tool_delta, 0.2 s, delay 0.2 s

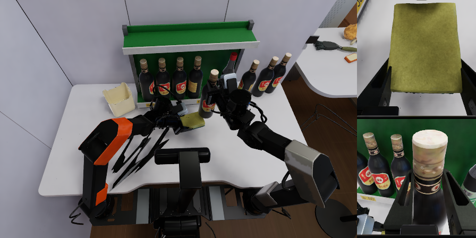R 134 513 490, -28 8 96, 96 1 28, 28. L 62 748 459, 80 54 28, 33 0 -94, 64. Camera 838, 2 84 54, 100 -2 0

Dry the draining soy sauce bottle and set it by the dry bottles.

R533567493498510505472 L501499498500499500459
